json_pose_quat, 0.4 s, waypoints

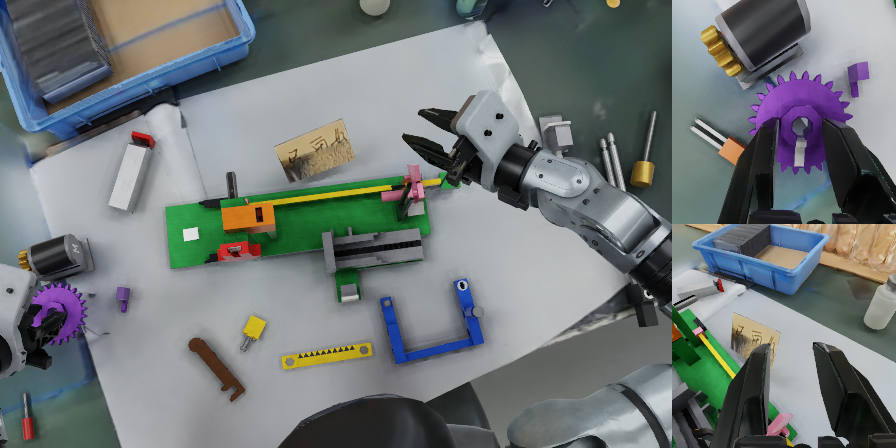R 340 -150 175, 72 58 -39, 61 -79 -6, 27. L 281 327 73, 35 -25 -90, -54 -84 2, 28. Camera 155 4 824, 17 -5 -98, -30 -95 0
{"right": {"position": [0.340, -0.150, 0.175], "rotation": [0.202, -0.794, -0.252, -0.515], "gripper": 0.027}, "left": {"position": [0.281, 0.327, 0.073], "rotation": [0.072, 0.937, -0.272, 0.207], "gripper": 0.028}}

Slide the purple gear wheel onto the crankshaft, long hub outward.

{"right": {"position": [0.316, -0.097, 0.220], "rotation": [0.198, -0.674, -0.465, -0.539], "gripper": 0.026}, "left": {"position": [0.257, 0.225, 0.162], "rotation": [0.283, 0.873, -0.327, 0.225], "gripper": 0.000}}
